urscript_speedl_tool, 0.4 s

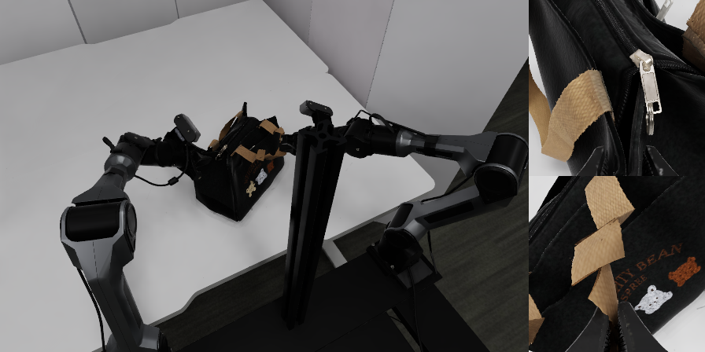R 51 719 653, -65 62 45, 76 58 30, 4. L -151 759 652, 58 66 49, 55 13 -83, 17. Camera 937, 0 79 61, 100 0 0

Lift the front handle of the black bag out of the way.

speedl(in_tool([0.115, -0.138, 0.018, -0.19, -0.14, -0.02]), a=5) # right
rq_move(255) # right
speedl(in_tool([0.001, 0.001, 0.000, 0.00, 0.00, 0.01]), a=5) # left
rq_move(255) # left
